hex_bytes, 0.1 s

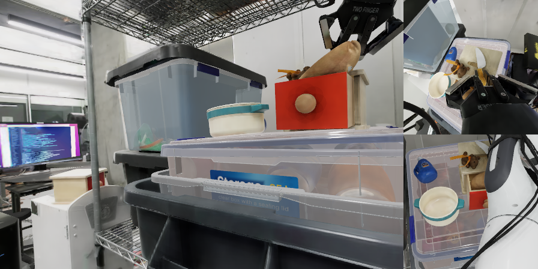R 290 -118 446, -3 77 64, 93 26 -27, 20. Camera 269, 0 2 100, 100 5 0

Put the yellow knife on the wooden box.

7EE80B8157FF7F6808FEB
